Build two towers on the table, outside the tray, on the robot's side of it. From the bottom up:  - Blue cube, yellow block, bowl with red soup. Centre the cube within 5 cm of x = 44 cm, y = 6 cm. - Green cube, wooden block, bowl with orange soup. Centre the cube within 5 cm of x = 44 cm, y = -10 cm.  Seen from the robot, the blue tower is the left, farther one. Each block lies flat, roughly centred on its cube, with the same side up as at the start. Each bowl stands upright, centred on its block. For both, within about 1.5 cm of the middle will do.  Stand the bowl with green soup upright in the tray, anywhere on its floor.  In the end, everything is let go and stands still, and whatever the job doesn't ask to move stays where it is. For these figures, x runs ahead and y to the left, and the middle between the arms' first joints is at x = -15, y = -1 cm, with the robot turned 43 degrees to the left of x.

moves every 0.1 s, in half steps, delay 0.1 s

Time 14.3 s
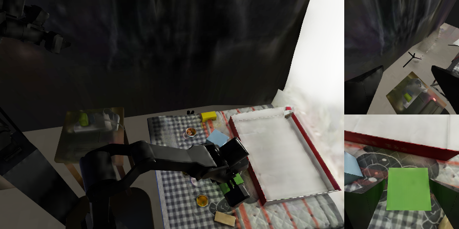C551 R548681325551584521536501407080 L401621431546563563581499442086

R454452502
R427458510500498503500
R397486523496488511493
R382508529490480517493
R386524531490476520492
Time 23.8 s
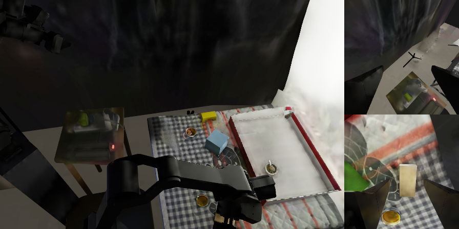C551 R539689297509600497469500405060 L401621431546563563581499442086

R501504502502500499460
R500502500500500500472
R500500500500500500491
R502498499500500500492
R500500500500500500492
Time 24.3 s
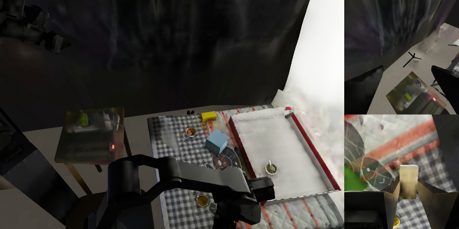C551 R539690297509600497469500405026 L401621431546563563581499442086

R500500500500500500492
R502482506
R503464510
R506444515
R505434516
R504458512
R501486504
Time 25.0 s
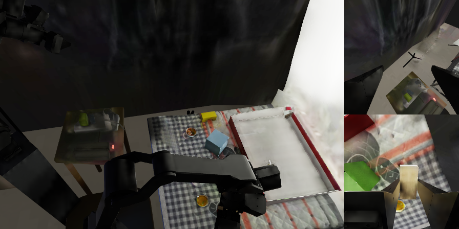C551 R540679300509600497469500405026 L401621431546563563581499442086

hold
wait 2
R502482506500496500490
R503464510500492500490
R508456544500480500490
R512458573500470500490
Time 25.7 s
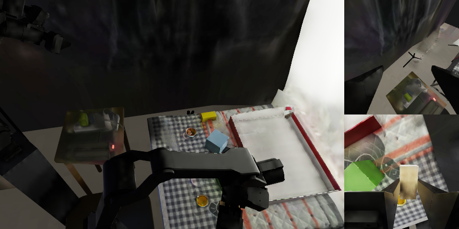C551 R541674302509600497473500404025 L401621431546563563581499442086

R514468592500466500490
R515478594500468500490
R514500579500480500490
R512514563500490500490
R507526532
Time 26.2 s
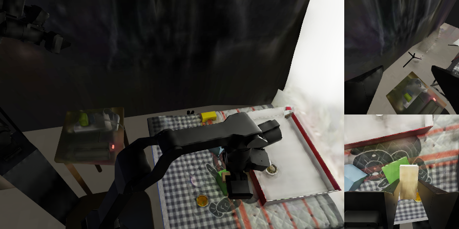C551 R544669322510600500496500400025 L401621431546563563581499442086

R504530515
R501524502
R500518500
R500508500500500500533
R500504500500500500533
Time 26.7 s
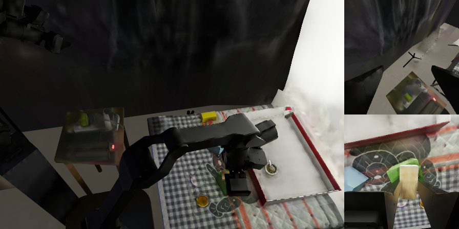C551 R545675325509600500497500400029 L401621431546563563581499442086

R500500500500500500524
hold
hold
hold
hold
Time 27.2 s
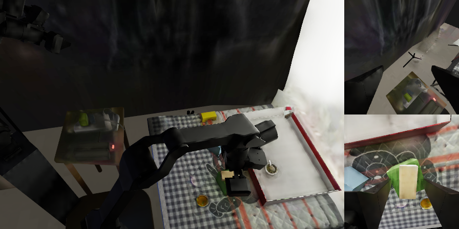C551 R545675325510600500497500400057 L401621431546563563581499442086

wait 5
R496482498
R492462496
R471460482
R452468469
R428494451500492500505
R417512442500484500505
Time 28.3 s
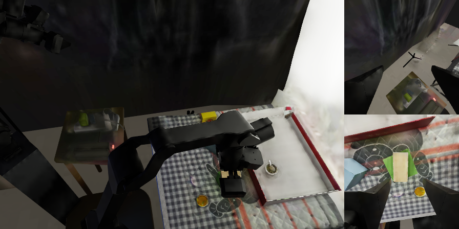C551 R538668321510600500497500400058 L401621431546563563581499442086

R423528448499484498507
R436532455499486498500
R462538473500492500500
R481542484500496500500
R495526496
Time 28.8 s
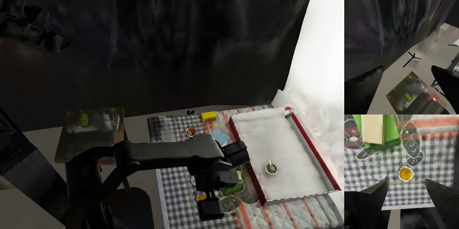C551 R523675310510600501508500400065 L401621431546563563581499442086

R500508500
hold
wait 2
R502520499
R503542500
R503552500
